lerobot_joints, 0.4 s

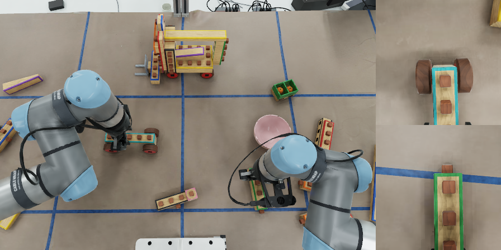R joints 21 -78 110 -81 104 -110, 297 -239 24, 0 0 -100, -8 100 0, 32. L joints -33 -121 -99 -93 -113 -152, 424 166 74, 0 -3 -100, 100 -8 1, 46. Camera 186 -21 805, 35 -1 -94, -2 -100 0
{"right_j1.pos": 21.4, "right_j2.pos": -77.6, "right_j3.pos": 110.4, "right_j4.pos": -81.1, "right_j5.pos": 104.5, "right_j6.pos": -110.2, "right_grip.pos": 37, "left_j1.pos": -33.1, "left_j2.pos": -121.0, "left_j3.pos": -99.0, "left_j4.pos": -93.4, "left_j5.pos": -112.5, "left_j6.pos": -152.2, "left_grip.pos": 52}

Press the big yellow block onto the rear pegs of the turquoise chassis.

{"right_j1.pos": 21.4, "right_j2.pos": -77.6, "right_j3.pos": 110.4, "right_j4.pos": -81.1, "right_j5.pos": 104.5, "right_j6.pos": -110.2, "right_grip.pos": 0, "left_j1.pos": -41.5, "left_j2.pos": -118.2, "left_j3.pos": -99.5, "left_j4.pos": -91.8, "left_j5.pos": -118.4, "left_j6.pos": -111.9, "left_grip.pos": 95}
